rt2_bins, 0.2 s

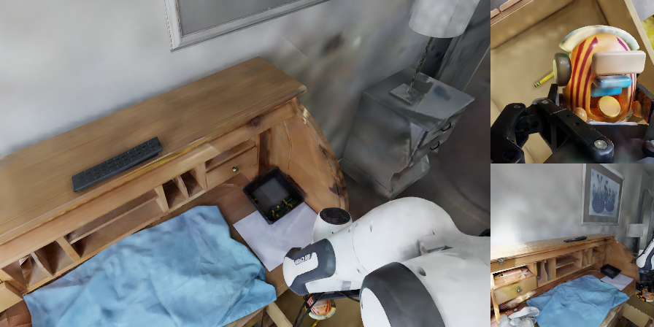R 312 -173 223, -15 7 -99, 50 87 -1, 78. Camera 170 206 1171, 54 -41 -74, -61 -80 0

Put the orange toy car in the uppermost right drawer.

0 125 126 107 129 124 132 146
